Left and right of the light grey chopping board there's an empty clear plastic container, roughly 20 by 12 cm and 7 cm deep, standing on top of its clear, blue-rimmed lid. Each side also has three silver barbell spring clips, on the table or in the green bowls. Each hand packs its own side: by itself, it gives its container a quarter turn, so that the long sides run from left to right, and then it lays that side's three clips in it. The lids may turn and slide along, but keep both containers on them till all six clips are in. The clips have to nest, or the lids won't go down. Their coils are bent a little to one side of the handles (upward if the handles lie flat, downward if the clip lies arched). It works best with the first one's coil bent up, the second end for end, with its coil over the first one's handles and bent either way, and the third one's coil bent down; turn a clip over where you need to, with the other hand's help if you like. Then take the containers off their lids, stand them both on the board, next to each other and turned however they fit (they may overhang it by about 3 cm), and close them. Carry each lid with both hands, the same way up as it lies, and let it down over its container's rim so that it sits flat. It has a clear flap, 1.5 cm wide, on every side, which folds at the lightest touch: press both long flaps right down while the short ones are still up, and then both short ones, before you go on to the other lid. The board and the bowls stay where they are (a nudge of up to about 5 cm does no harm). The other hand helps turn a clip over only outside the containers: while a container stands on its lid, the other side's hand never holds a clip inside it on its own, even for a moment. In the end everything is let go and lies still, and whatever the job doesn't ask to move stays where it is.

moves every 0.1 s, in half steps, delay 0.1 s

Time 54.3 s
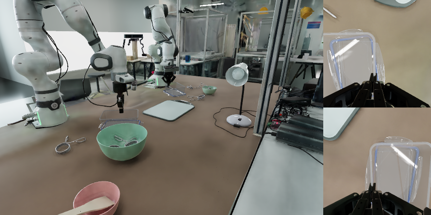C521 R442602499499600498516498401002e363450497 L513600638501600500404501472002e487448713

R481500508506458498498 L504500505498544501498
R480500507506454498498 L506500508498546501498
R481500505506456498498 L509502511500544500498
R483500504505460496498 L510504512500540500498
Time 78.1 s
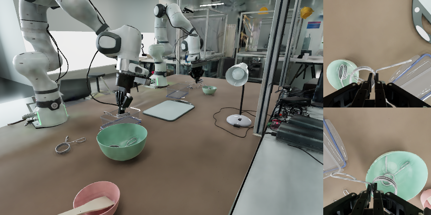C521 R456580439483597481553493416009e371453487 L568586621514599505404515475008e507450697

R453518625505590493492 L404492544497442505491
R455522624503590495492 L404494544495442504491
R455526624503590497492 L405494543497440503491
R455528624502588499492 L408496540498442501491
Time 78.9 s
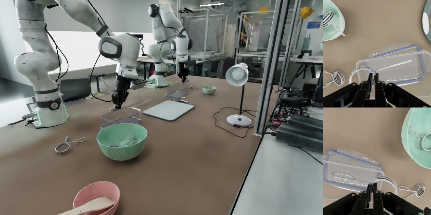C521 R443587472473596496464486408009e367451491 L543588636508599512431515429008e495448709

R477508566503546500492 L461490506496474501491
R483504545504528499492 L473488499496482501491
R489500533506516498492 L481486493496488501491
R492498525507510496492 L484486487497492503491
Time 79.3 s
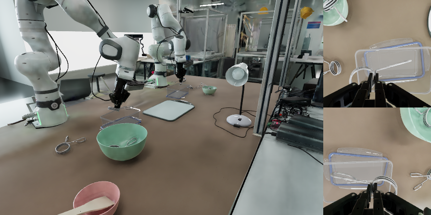C521 R441589477471596498450483415009e366451492 L540589639508599513437515424008e493448712

R494496524507508496492 L487486485497492503491
R494496524507506496492 L487488485497492503491
R495498519506504498492 L487488485497492503491
R497498513 L490488485
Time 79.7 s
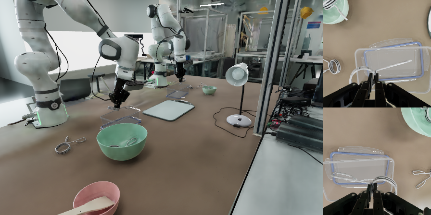C521 R441588479472596501447486416009e365450492 L539589638507599512438514422008e492448713

R499500506 L495488488
L499492490
R503502497 L502496493
R503504497 L502500496
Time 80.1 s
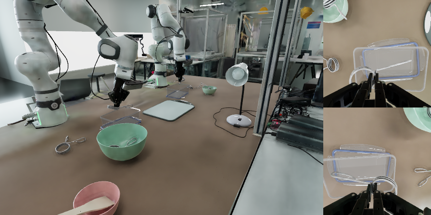C521 R440588480472596502447487417009e364450493 L538587637506599511440513421008e491448714

R503504497
R504504499
R504504499
R504504499
R502504499
hold
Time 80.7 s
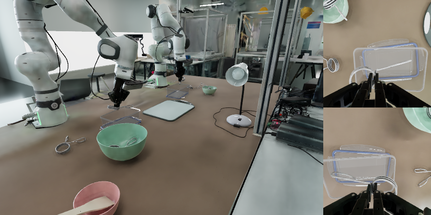C521 R440588480473596502447487417009e364450493 L538587637506599511440513421008e491448714

hold
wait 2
R506516498503502500492 L505514496498496504491
R510528497504506499492 L508524494496490508491
R509548495506506501492 L510546494496488508491
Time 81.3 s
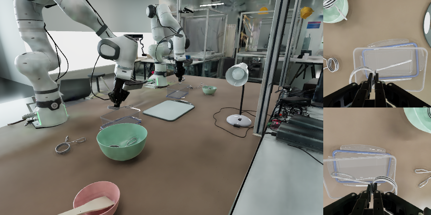C521 R441589480473596503446488416009e365450492 L537587637506599511440512421008e492448713

R508562494504506502492 L515564493496490508491
R505568493 L515576493497494505491
R505568496 L513580494498496504491
R503564497 L512580495
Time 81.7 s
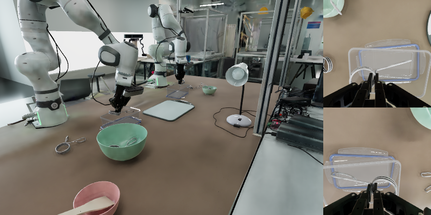C521 R441598480473596505444489418009e372452492 L537595636501599510443509418008e497448706

R503560497 L513576497
R502552499 L514568498
R503546500 L517560499
R503538500 L518550500
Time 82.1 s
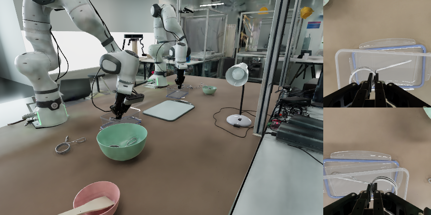C521 R441606479473596505444489418009e378455491 L537604636499599511444508417008e503449697

R503534500 L519544497
R504522502 L519530497
R504512502 L519520497
R504504502501500502514 L518512500497502497514
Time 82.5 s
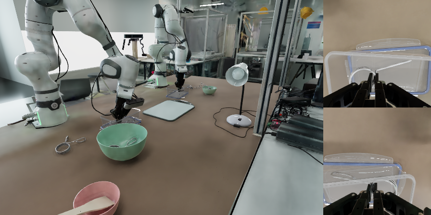C521 R441610479473596505444489418009e381457491 L537609636499599511444509417008e506450693

R505500503502500499512 L518508500497502497511
R505500503502500499512 L518506500497502497511
R504500502 L515506503
R509480498 L507498502
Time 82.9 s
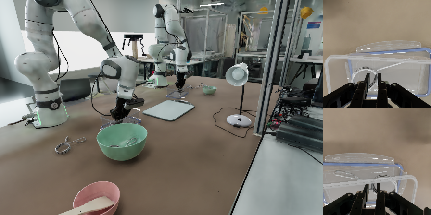C521 R441610480473596506444489418021e381457491 L539609636500599510444509418019e507451692

R512462495 L503488500
R510420497 L499466498
R504382499 L497446497
R498368494501492502500 L497418500
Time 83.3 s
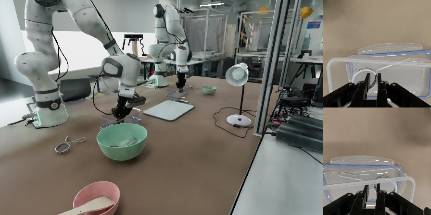C521 R444605479473596506444490418021e378455491 L540609635501600510444509417019e506450694

R493368488502486499500 L494394502
R492398462506460492500 L488386505
R494430437509438489500 L481388505
R493458414510420487500 L483408517497504503500
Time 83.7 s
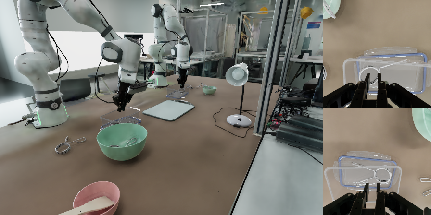C521 R447588477477597508457497410021e369452491 L543597635502599511445510417019e502449701

R493474401510412487500 L485426528495504504500
R498480398508406485500 L498452551492506506500
R505480400507404484500 L511472572489508509500
R507482403504402483500 L521490594488510510500
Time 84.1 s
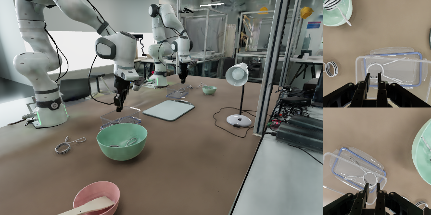C521 R448586464483598507502508400021e366451489 L546590638503599510444510418019e496448709

R509482404503402485500 L526498603485510510500
R509486404500402484500 L531502602482510510505
R510490403498402486500 L531504599481510508505
R510496403497402487500 L530504595480510507506
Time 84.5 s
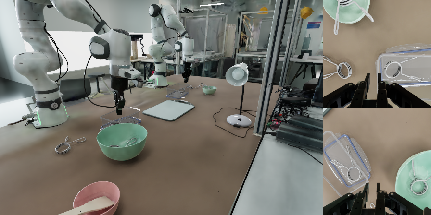C521 R450584451490599505550509414021e365451487 L554592653498600506441503419024e496448715

R512502402495400488500 L530504592481510505500
R513508400494400490500 L532504591481510505500
R514514402494400490500 L533504590483512504500
R516516401492402491500 L532504585481512503500
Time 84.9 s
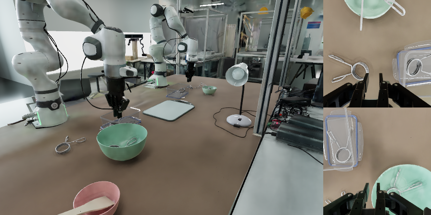C521 R452583438498600502587503451021e366451485 L562595668494600499439496421025e496448720

R519518404492402491500 L531506581483512501500
R520518408492404491500 L525514568484512503500
R521518412492406491500 L519520554486510502500
R519528426494422492500 L508532532490510501500
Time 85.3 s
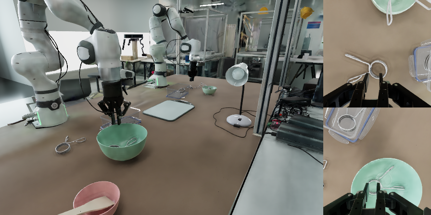C521 R454585424504600499600496500021e370453481 L569596680493599493436490423025e498449722

R518538441493436495500 L500542516493508501500
R515548464496460498500 L490544501497506503500
R513556484497478500500 L487540490497504503500
R512542495498490501500 L484528484497504503500
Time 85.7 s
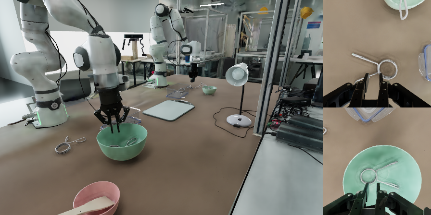C521 R455591416507600498596494526021e374455478 L571601684494599492435490424025e502449720

R511526501 L486516483495504504500
R508510501 L487506485495504504500
R507500499 L489500483494504502500
R504498499 L492498484494504502500
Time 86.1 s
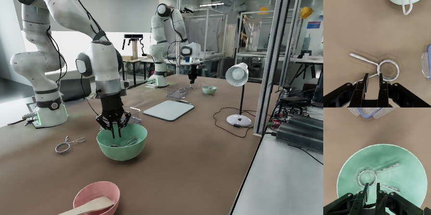C521 R456594417507600497596494527021e377457476 L570603684493600493435490425025e505448718

L492498484494504502500
L491498486494502502500
L492498491
L495498494
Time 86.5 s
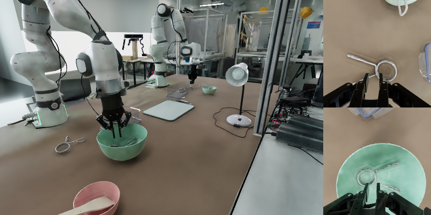C521 R456594416507600497596494528021e377457476 L569604682493599491434488426025e505449718

L496498498
L496498498
hold
hold
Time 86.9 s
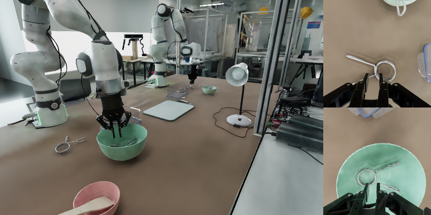C521 R456594417507600497596494528021e377457476 L569604682492599490434488426025e505449718

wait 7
R502514499502502499500 L497506497500500500507
R503528497504500499500 L496514495501500502507
R505546496506500498500 L496524493501500502507
R508558494506500498500 L499534496
R508558491 L503540500
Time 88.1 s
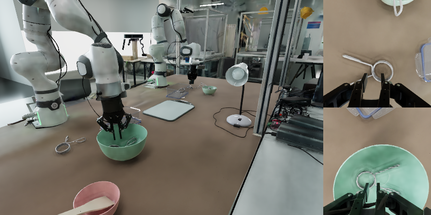C521 R456598417507600500596493528021e380459475 L567604680491599488435485426032e506449717

R508554491 L508544509507502499500
R508544494 L510546512509502498500
R509536495 L514546514510502497500
R507530496e508514472 L517542514510502497500
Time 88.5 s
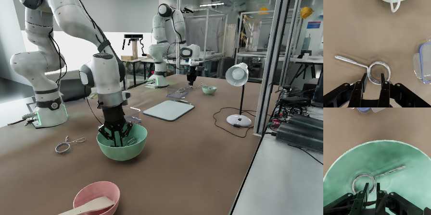C521 R457606417506600501596494527021e384462472 L566608679490599486435483426032e509449713

R506526495e504514471 L517540514510502497500
R503518495 L520532515510502497500
R499508490 L526524515509502495500
R498502491 L524522516510502497500
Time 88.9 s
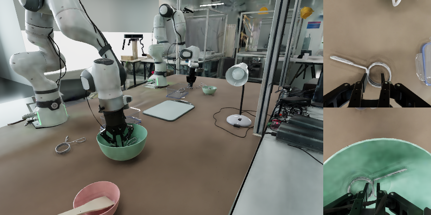C521 R458610417508600502596492527021e386464470 L565610679490599486435483426032e512449710

R499498493 L523522518510502497500
R499496493 L523522518512502495500
R498498494 L523522518513502497500
R498498494 L517520517512502498500
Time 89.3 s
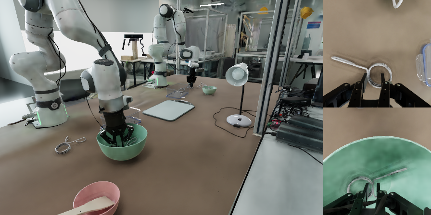C521 R458610417508600502596492527021e386464469 L567611679491599487435484426032e513450708

R496498495 L510518515510500499500
L503512513506500501500
L498506507
L494500502
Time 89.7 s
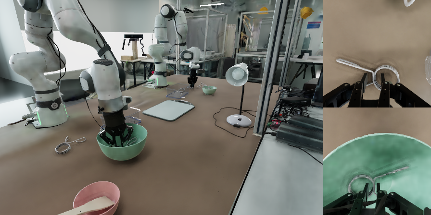C521 R458610416508600501596492528021e385464468 L569613681492599492434488426032e516450704

R501498504 L495496497
R500498503 L495494497
L495494497
L495494497
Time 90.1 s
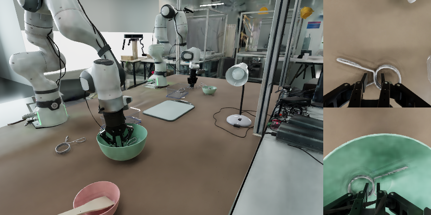C521 R458610416508600501596492527021e385464468 L569614681492599492434488426032e516450703

L495494497
L495494497
L495494497
L495494497
L495494497
R498498501501500502495 L495496497498498501482
R498498501501500502495 L495496497498498501482
R498498501501500502480 L496496498498500501467
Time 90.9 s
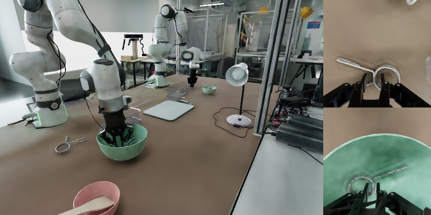C521 R458610416508600501596492527015e385464468 L568613681492599491435488425016e515450704

R498496501501500502485 L497496500500500500483
R498496501501500502486 L498498501500500500486
R498496501501500502491 L500498503501502502491
R498476501501500502491 L501492504501502502491
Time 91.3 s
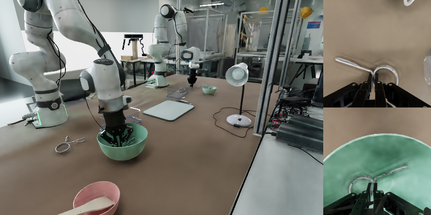C521 R458610416508600501596493527009e385463469 L568613680492599490435487425009e515450705

R498454501500500500491e470480507 L501484504501502502491
R500412500e447464521 L501464502
R500376500 L500446500
R498356501 L490432485
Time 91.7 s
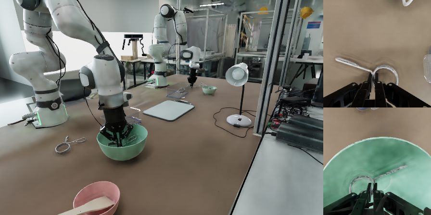C521 R458602416507600501596493527008e380460471 L568610681491599493434488426009e511449710

R497350503 L480422470
R495378525504520499492 L466422450496498498491
R493410548506540501492 L456426438
R491452573508564501492 L449434430499498498491
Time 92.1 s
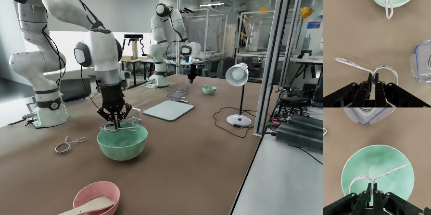C521 R457581418507600502598493519008e371454478 L565599675491599490436487425009e501449721

R489484596510578502492 L445440428
R485502609510586502492 L444448427500498497491
R481506615511588504492 L442454421
R483502613510590502492 L437462412502498499491
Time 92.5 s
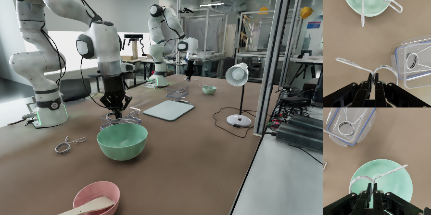C521 R456579432505600504597496476008e365451483 L558591665493599489437487424009e492450728

R485498609508592501492 L433470407
R485496609508594501492 L431478402501496502491
R486496608510594499492 L429484400
R487498610510594499492 L429492400500496503491
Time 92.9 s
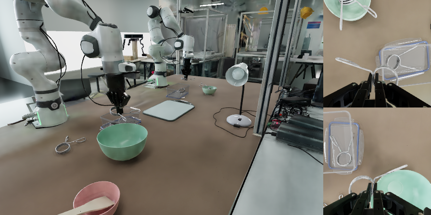C521 R453580448503600505575501433008e361450488 L548587653494599490438488423009e489450730

R489500611510594499492 L433494395
R491506611512596498492 L437498391
R493510613512596498492 L439504389498498501491
R493516613510596499492 L446512394
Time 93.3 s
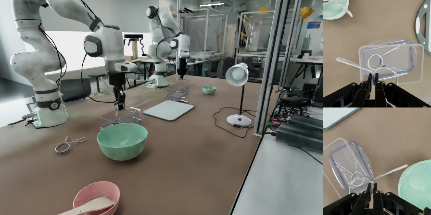C521 R451581464502600507534506406008e357449493 L538585641495599488439487422009e490450729

R491520611510594499492 L448518400503496503491
R493522610511594501492 L457522411505498503491
R492522609511594501492 L463524419505498503491
R494520599510588502492 L471524431505498503491
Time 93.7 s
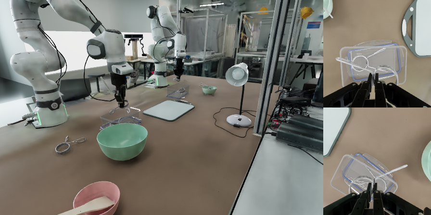C521 R449585480502600509486509401008e355448496 L532585631496599487440487421009e492449725

R495518590508582501492 L474524441
R498512569507564499492 L479522453
R500506552507548496492 L482520460
R503500531506530495492 L486518465
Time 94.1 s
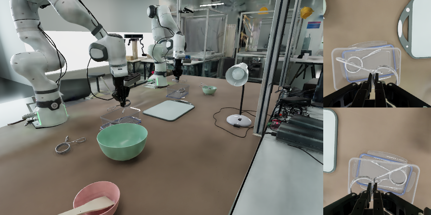C521 R447589491501599511453510412008e355448498 L531585628496599488441488420008e493448721

R506494516505516493492 L486518467
R508492509502510493492 L486518467
R509492508502506493492 L487520475
R509492508502504493492 L490524485505502503491
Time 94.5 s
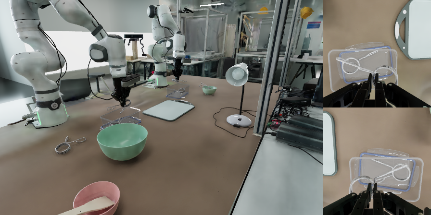C521 R447589492502599511448510415008e355448499 L530584624495599486441486421008e494448718

R508492509502504493492 L495524497505502503491
R506494508502502493492 L498520507
R501496504 L499512508
L501504507
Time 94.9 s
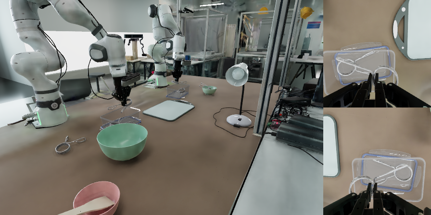C521 R448588494505599512446513417008e354448499 L529588623494599489441488420008e496448714

L502496506
L501494504
L501494504
L501494504
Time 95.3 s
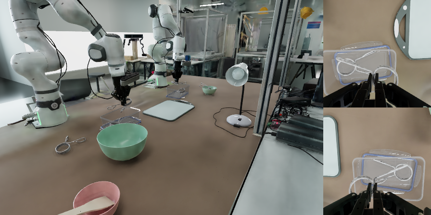C521 R448588494505599512446513417008e353448500 L529588623494599489441488420008e496448713

L501494504
L501494504
L501494504
L501494504
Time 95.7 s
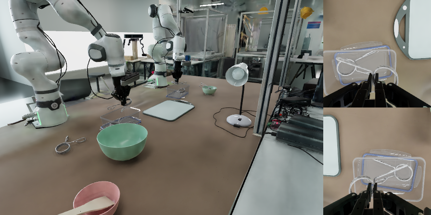C521 R448588494505599512447513416008e353448500 L529588623494599489440488421008e496448713

L499494506
L499496506
L498498507
L496500508
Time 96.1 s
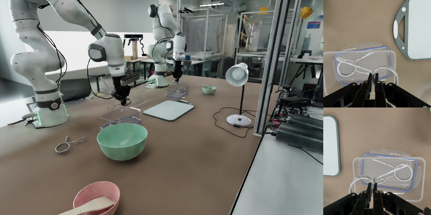C521 R448588493505599512447513416008e353448500 L529587623494599488440487421008e496448714

L496502508
L497502505
hold
hold
